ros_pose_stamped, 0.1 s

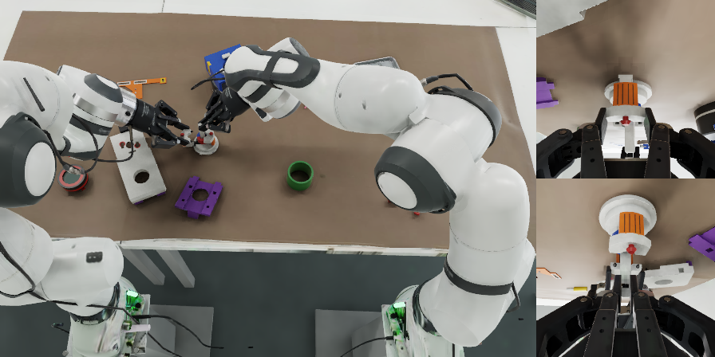R 434 181 94, -15 70 -70, -98 -22 0, 12. L 423 237 60, 5 -71 -71, 100 7 0, 43. Camera -181 9 1031, 44 0 -90, 3 -100 2
right_pose: {position: {x: 0.4344, y: 0.1814, z: 0.0939}, orientation: {x: -0.720, y: 0.577, z: 0.299, w: 0.243}}
right_gripper: {position: 0.0119}
left_pose: {position: {x: 0.4234, y: 0.2372, z: 0.0596}, orientation: {x: 0.630, y: 0.676, z: -0.261, w: 0.281}}
left_gripper: {position: 0.0434}

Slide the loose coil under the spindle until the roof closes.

right_pose: {position: {x: 0.4317, y: 0.1784, z: 0.0940}, orientation: {x: -0.717, y: 0.581, z: 0.300, w: 0.243}}
right_gripper: {position: 0.0000}
left_pose: {position: {x: 0.4279, y: 0.2317, z: 0.0573}, orientation: {x: 0.632, y: 0.672, z: -0.266, w: 0.280}}
left_gripper: {position: 0.0030}
